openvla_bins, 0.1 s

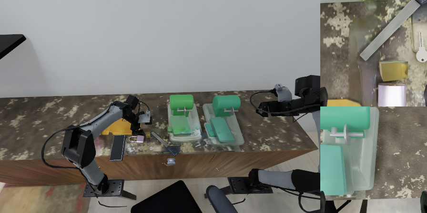R 529 19 630, 5 14 99, 100 -4 -4, 98. L -100 130 812, 48 53 69, 0 79 -61, 97. Camera 838, -3 -62 -79

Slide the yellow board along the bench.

128 128 128 128 128 128 255 125 123 137 126 122 132 254
